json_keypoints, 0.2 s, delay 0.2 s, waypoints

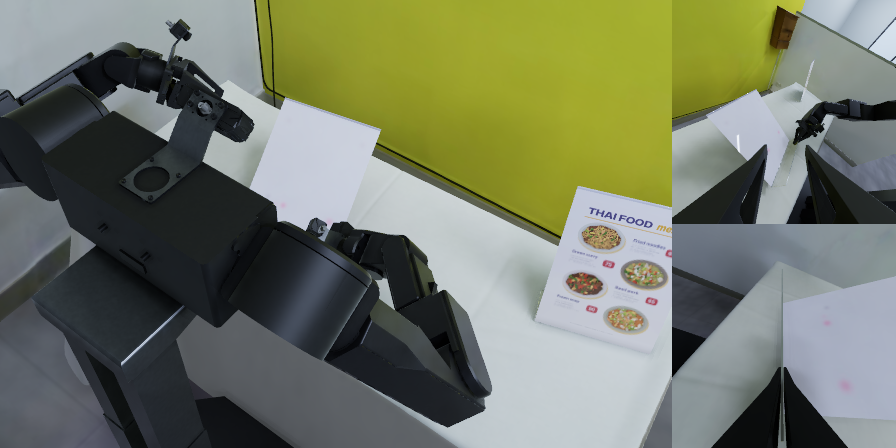R 332 58 74, -6 87 -48, 93 22 29, 2. L 353 282 327, 46 -82 -33, -73 -56 38, 44. Camera -344 -506 1153, 53 39 -75, 60 -80 0
{"right": {"points": [339.2, -46.6, 132.1, 321.7, 55.7, 71.0, 342.6, 60.7, 77.4]}, "left": {"points": [297.4, 380.2, 367.4, 329.4, 263.6, 339.3, 375.8, 299.5, 315.1]}}

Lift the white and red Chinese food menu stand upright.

{"right": {"points": [363.0, -72.5, 137.1, 345.7, 31.9, 79.8, 361.2, 38.5, 90.6]}, "left": {"points": [297.1, 379.6, 368.1, 329.2, 263.1, 339.2, 376.5, 299.8, 315.6]}}
